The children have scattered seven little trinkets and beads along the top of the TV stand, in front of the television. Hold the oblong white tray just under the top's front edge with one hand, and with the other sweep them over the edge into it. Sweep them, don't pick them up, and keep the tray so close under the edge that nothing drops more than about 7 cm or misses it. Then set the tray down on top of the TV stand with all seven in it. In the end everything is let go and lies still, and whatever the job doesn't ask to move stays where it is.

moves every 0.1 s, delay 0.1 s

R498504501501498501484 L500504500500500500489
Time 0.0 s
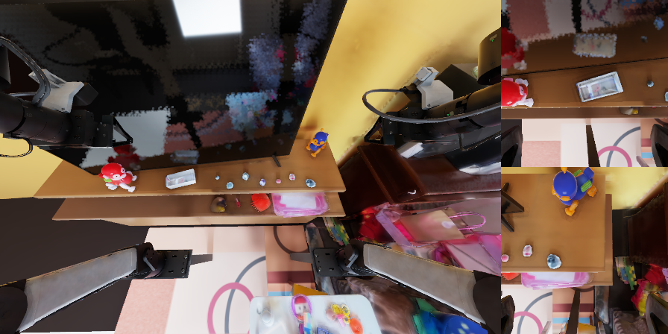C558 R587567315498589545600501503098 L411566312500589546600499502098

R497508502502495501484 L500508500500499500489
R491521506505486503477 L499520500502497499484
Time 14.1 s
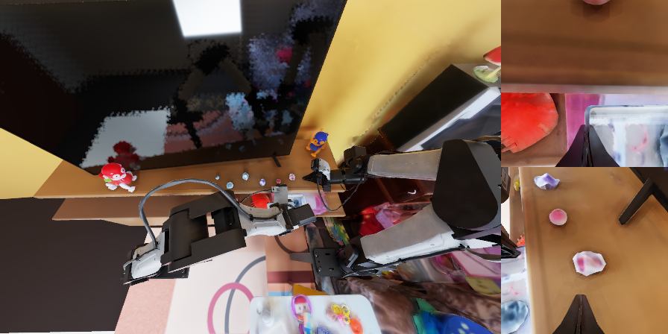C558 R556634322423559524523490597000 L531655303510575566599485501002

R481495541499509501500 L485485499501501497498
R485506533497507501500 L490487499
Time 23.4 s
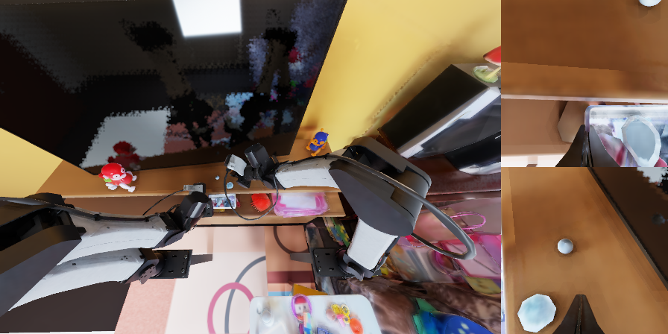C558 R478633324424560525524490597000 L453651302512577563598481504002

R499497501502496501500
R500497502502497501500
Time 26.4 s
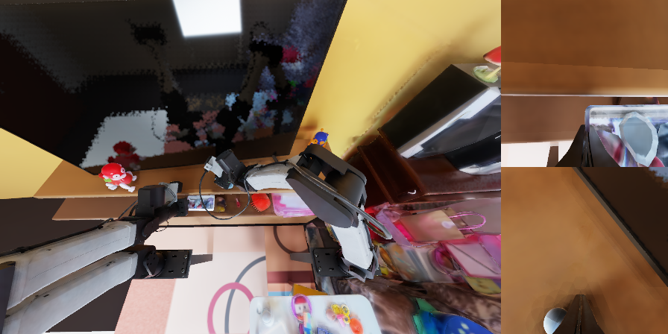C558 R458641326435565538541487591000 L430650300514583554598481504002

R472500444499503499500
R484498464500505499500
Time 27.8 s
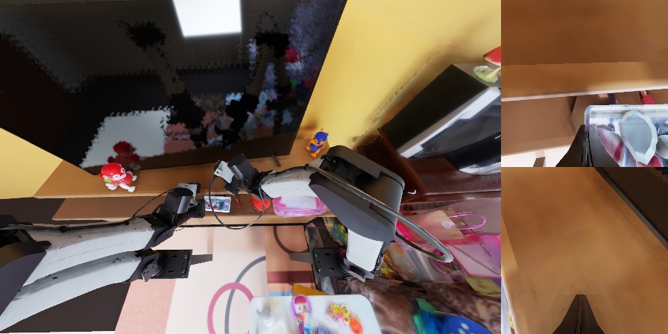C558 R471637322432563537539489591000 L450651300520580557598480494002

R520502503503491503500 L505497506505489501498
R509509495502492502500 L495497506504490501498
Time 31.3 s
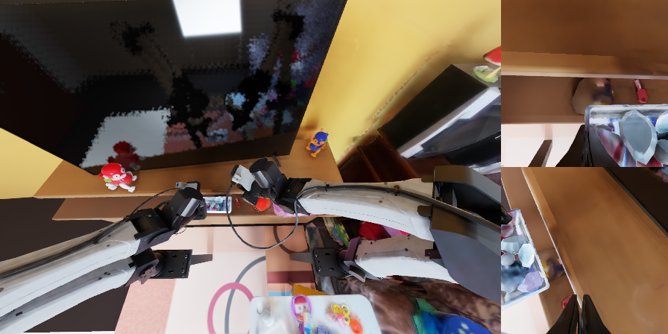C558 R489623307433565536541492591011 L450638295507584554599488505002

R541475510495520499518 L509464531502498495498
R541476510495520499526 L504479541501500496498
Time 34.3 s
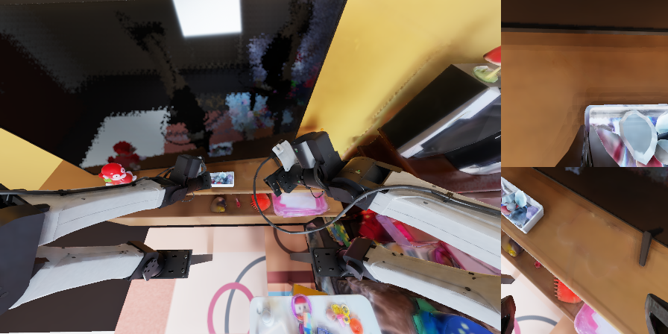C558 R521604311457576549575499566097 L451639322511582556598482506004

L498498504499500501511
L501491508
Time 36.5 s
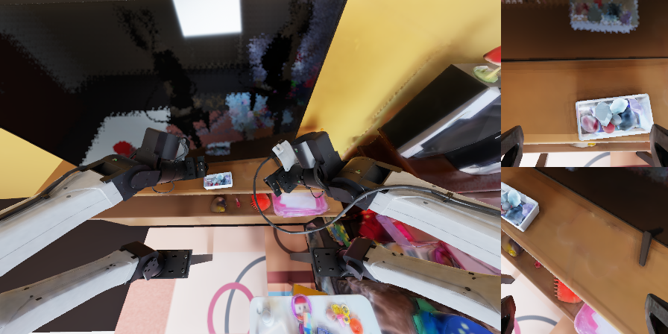C558 R521604311457576549575499566097 L448611319510583555598484506097

hold
hold
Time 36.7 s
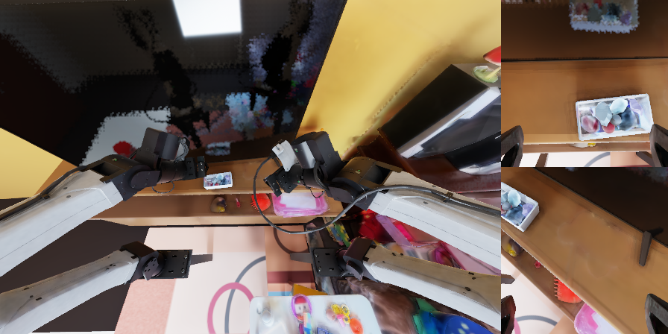C558 R521604311457576549575499566097 L448611319510583555598484506097

hold
hold
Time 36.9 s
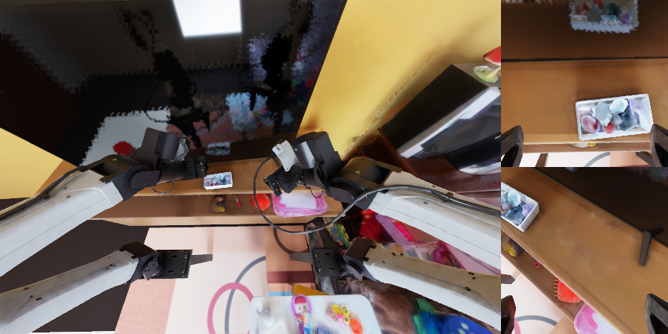C558 R521604311457576549575499566097 L448611319510583555598484506097

hold
hold
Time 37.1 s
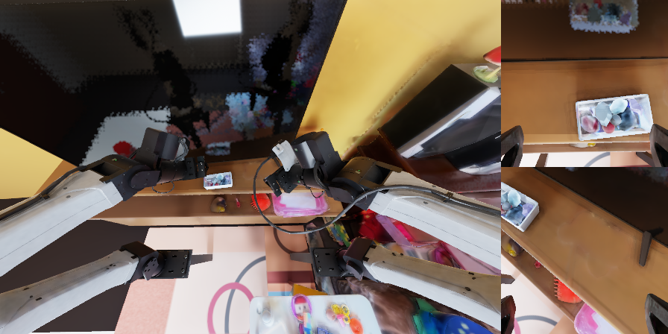C558 R521604311457576549575499566097 L448611319510583555598484506097

hold
hold
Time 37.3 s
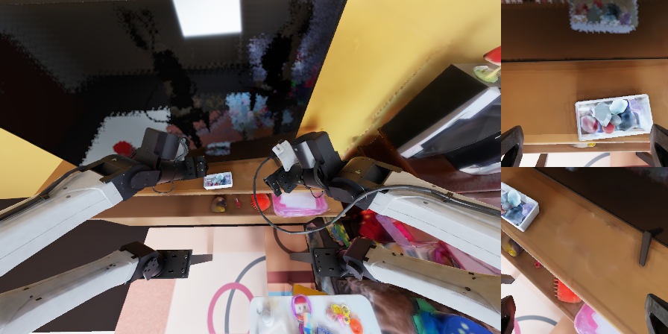C558 R521604311457576549575499566097 L448611319510583555598484506097

hold
hold
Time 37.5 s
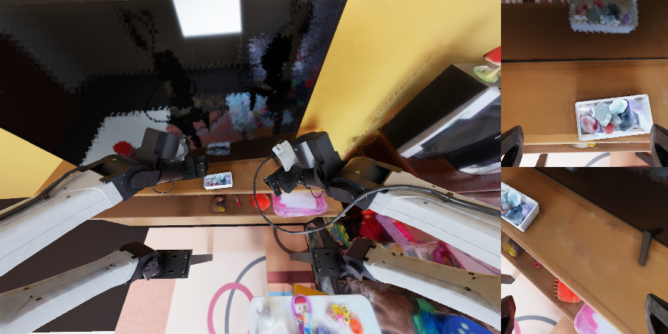C558 R521604311457576549575499566097 L448610319510583555598484506097

done
